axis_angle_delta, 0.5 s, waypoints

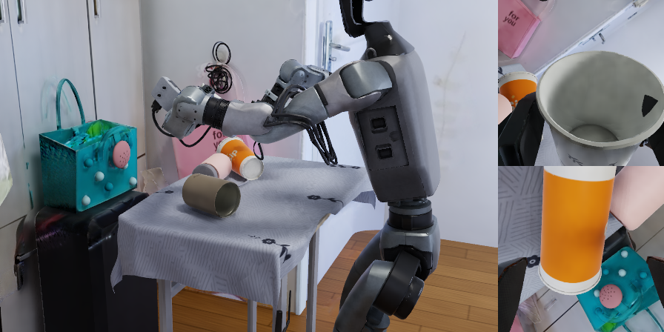R 335 -134 114, 47 20 -86, 47 77 44, 81. L 372 73 219, 25 -96 10, -59 -7 80, 60. Camera -270 1193 431, 41 -87 -27, -90 -43 1

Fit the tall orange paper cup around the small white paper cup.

right position: 0.8 -0.5 -2.1; rotation: -0.29 0.60 -0.75 4.2; gripper: 8.2
left position: 0.1 0.0 -0.1; rotation: 0.53 0.82 0.22 0.3; gripper: 5.9
